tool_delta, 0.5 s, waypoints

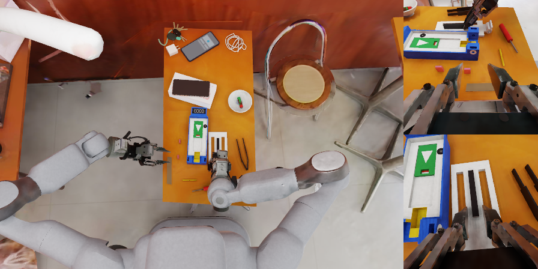R 66 1370 268, 0 80 59, 100 0 0, 25. L -138 1301 248, 81 59 -2, -2 0 -100, 39. Camera 1391, 0 97 25, 100 0 0

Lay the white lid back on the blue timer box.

R501500504500500499475 L500500500500500500501
